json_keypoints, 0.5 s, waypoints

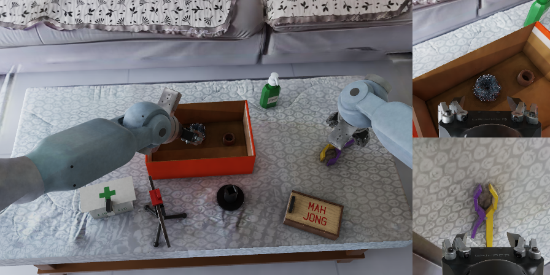R 651 -417 80, 32 -24 -92, 69 72 5, 71. L 683 20 73, 46 -27 -85, -50 -87 1, 76. Camera 116 -3 967, 52 -2 -85, -5 -100 0
{"right": {"points": [613.4, -387.5, 190.1, 619.9, -449.7, 77.9, 682.8, -383.6, 82.1]}, "left": {"points": [628.7, 52.3, 175.2, 659.5, -22.1, 74.0, 707.3, 61.7, 72.9]}}

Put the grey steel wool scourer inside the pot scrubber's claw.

{"right": {"points": [628.7, -402.5, 164.3, 639.2, -474.0, 57.9, 701.1, -405.6, 58.0]}, "left": {"points": [631.7, 44.5, 174.0, 663.0, -27.9, 71.6, 710.6, 55.3, 72.3]}}
